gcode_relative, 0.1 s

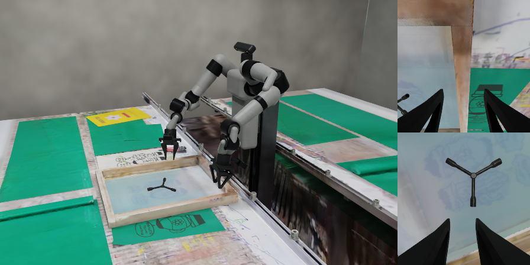R 458 175 117, 17 43 -89, 93 -37 0, 33. L 333 468 106, 20 0 -98, -2 100 0, 50. Camera 860 1706 818, -32 -88 -34, -94 34 0

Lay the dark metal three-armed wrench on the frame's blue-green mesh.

T1 G91 G1 X0.0 Y-0.1 Z-0.3 A0.0 B0.0 C0.0 S34.3
T2 G91 G1 X0.0 Y0.0 Z0.0 A0.0 B0.0 C0.0 S50.5
